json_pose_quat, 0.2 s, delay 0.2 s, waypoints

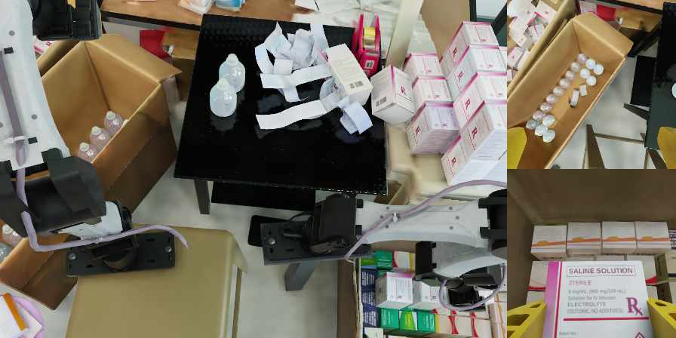R -85 -579 -183, -11 -70 -70, -99 14 1, 60. L 279 231 321, 48 1 -88, 0 -100 -1, 94. Camera -248 -9 895, 42 -7 -91, -9 -100 4
{"right": {"position": [-0.085, -0.579, -0.183], "rotation": [0.295, 0.608, -0.694, 0.248], "gripper": 0.060}, "left": {"position": [0.279, 0.231, 0.321], "rotation": [0.004, -0.968, 0.000, -0.249], "gripper": 0.094}}

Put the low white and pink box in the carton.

{"right": {"position": [-0.097, -0.596, -0.172], "rotation": [0.321, 0.605, -0.682, 0.256], "gripper": 0.053}, "left": {"position": [0.280, 0.231, 0.321]}}
